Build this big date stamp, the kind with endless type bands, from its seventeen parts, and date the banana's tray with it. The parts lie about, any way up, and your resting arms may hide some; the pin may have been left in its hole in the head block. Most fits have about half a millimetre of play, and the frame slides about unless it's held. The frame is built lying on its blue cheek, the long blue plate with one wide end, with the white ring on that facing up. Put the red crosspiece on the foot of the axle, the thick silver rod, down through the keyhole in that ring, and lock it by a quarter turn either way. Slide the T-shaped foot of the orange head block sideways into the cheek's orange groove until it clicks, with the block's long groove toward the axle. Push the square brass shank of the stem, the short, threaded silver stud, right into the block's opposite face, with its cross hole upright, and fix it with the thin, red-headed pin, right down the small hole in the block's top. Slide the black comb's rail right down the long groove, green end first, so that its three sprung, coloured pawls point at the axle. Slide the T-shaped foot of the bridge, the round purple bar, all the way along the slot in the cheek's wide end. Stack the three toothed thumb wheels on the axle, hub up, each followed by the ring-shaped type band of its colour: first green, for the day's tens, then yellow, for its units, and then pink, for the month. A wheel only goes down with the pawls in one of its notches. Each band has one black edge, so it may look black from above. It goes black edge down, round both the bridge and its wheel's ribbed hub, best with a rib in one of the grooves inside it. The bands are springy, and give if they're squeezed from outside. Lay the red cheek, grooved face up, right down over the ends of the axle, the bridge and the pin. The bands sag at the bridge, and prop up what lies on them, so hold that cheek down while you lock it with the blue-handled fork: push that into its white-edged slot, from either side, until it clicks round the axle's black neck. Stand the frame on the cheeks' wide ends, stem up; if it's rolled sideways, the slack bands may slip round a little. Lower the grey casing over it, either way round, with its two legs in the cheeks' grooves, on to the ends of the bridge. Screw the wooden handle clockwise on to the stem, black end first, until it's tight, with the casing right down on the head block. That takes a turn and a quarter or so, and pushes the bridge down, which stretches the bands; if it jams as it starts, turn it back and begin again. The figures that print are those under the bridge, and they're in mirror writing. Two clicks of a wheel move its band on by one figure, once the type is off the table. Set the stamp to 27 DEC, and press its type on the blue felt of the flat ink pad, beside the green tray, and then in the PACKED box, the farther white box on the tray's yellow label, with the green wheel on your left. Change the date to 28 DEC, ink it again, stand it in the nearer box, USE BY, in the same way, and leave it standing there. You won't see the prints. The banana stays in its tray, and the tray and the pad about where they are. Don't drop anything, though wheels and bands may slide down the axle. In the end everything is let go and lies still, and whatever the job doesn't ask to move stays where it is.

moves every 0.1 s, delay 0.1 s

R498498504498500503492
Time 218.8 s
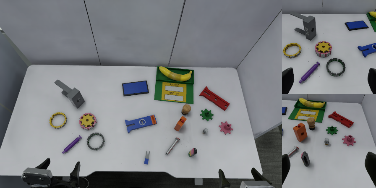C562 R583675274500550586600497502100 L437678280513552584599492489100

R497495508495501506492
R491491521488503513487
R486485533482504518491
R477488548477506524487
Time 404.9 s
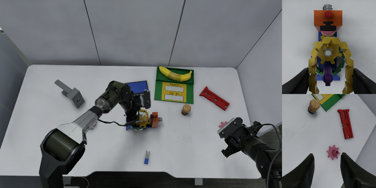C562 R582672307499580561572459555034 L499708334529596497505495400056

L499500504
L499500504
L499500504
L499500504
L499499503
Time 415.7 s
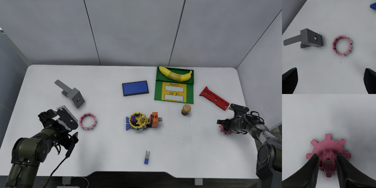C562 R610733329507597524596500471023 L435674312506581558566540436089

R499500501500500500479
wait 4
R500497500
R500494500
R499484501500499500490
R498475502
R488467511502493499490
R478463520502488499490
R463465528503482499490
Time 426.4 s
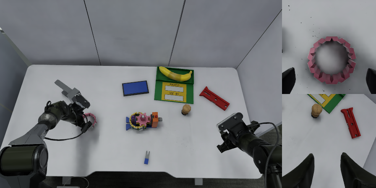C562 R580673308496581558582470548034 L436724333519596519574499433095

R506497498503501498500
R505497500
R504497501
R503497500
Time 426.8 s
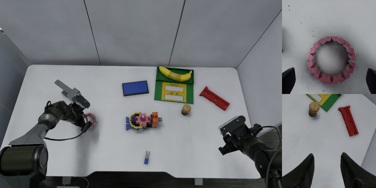C562 R581673307498580560583468546034 L436724333519596519574499433095

R502497500
R502497500
R502498500
hold
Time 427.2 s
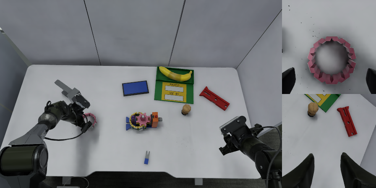C562 R582672307498580561583467546034 L436724333519596519574499433095

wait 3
L502505500
L503509501
L504515502
L504518503
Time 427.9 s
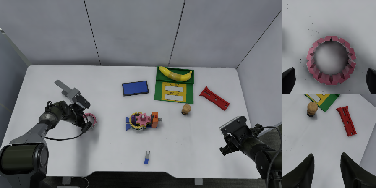C562 R582672307499579561583467546034 L436725333519596518575498433095

L504516503
L504515501
L504514501
L504513500
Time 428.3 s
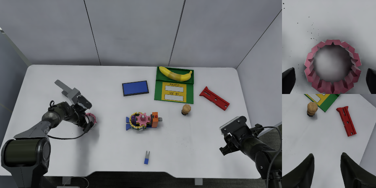C562 R582672307499579561583467546034 L437730334519596519575498434095

L504512500
L504511500
L504511500
L503510500
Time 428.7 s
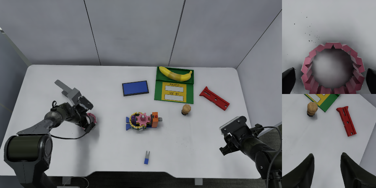C562 R582672307499579561583467546034 L437733335519596519575498434095

L503508499
L502505498
L502504498500500500460
L502503498500500500460
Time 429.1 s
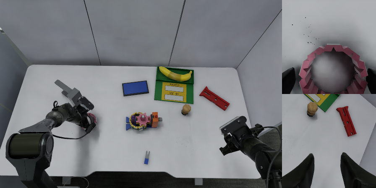C562 R582672307499579561583467546034 L438735335519596519575498434089

L502503498500500500468
L501503497500500500487
L501502497
L501502498
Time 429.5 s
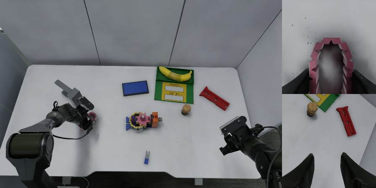C562 R582672307499579561583467546034 L438735336519596520575498434051

L501501498
hold
hold
hold
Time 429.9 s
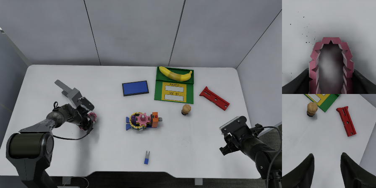C562 R582672307499579561583467546034 L438736335519596519575498434051

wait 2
L500497500
L500494500
L501484501
L501474502501501500500
L510463510503505501500
L517456520506509501500
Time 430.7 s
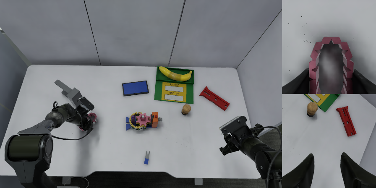C562 R582672307499579561583467546034 L439733334520596518575497434051

L536453528507516500500
L550452531507521499500
L565453526506526499500
L572456520504528500500
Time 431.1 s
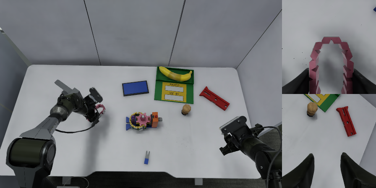C562 R582672307499579561583467546034 L452719342525595520561500421051

L571464509502528501500
L566470501501526502500
L563474492500526503500
L563475487499526503500
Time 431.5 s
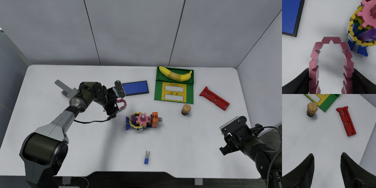C562 R582672307499579561583467546034 L479708344531595511531501405051

L554481483498523504500
L544486480498520504500
L527495483498514504500
L517500488499509503500
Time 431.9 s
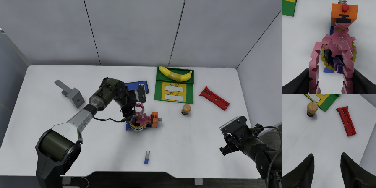C562 R582672307499579561583467546034 L495705338529596501510498400051

L508503495500504502500
L504504500
L501502503
L500501504
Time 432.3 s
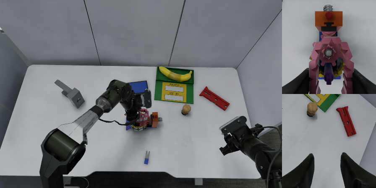C562 R582672307499579561583467546034 L499707334527596497504495400051

L499499505
L499498505
L499497505
L499497505
L499497505
L499497504
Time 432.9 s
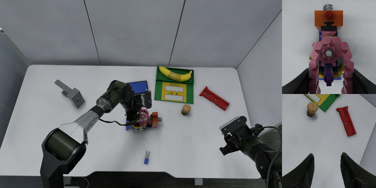C562 R582672307499579561583467546034 L499708334527596497504496400051

L500497504
L500497503
L500497502
L500497502
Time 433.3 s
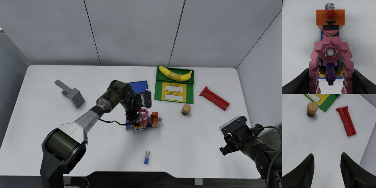C562 R582672307499579561583467546034 L498708335527596498504497400051

L500498501
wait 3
L502500500501500498500
L504501499502499497500
L503504498501499497500
L502506496
L502506495
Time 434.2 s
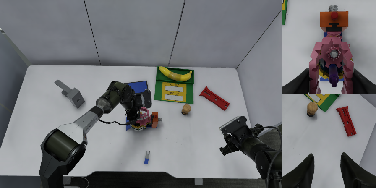C562 R582672307499579561583467546034 L499708336528596501504500400051

L502506496
L502506496
L502507496
L501510496
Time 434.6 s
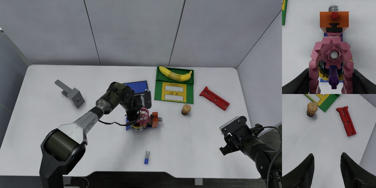C562 R582672307499579561583467546034 L499709336529596501504500400051

L501512496
L501512495
L501513495
L501514495
